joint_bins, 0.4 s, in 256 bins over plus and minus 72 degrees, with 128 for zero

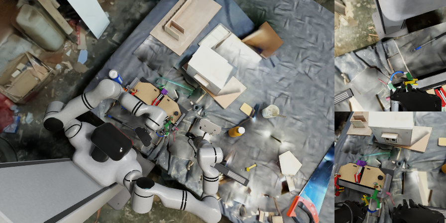R joints 36 54 -89 -102 -83 -99 207, 319 -256 207, 17 24 -95, 25 -95 -20, 12. L joints -115 -102 138 61 -99 -86 -251, 246 -100 141, 2 -3 -100, 29 96 -2, 13. Camera 179 -200 1321, 14 11 -98, 63 -78 0

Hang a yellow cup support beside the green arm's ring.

128 128 128 128 128 128 128 47 126 131 126 127 126 125 128 52
